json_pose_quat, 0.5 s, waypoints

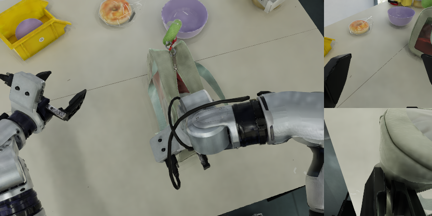R 251 -68 110, -10 -13 -99, 99 4 -11, 5. L 444 167 173, 68 -68 -28, -71 -70 -5, 82. Camera 99 62 695, 41 -12 -90, -29 -96 0
{"right": {"position": [0.251, -0.068, 0.110], "rotation": [0.006, 0.689, 0.720, -0.082], "gripper": 0.005}, "left": {"position": [0.444, 0.167, 0.173], "rotation": [0.214, 0.731, -0.323, 0.562], "gripper": 0.082}}

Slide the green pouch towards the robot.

{"right": {"position": [0.227, -0.052, 0.112], "rotation": [-0.021, 0.781, 0.618, -0.084], "gripper": 0.000}}
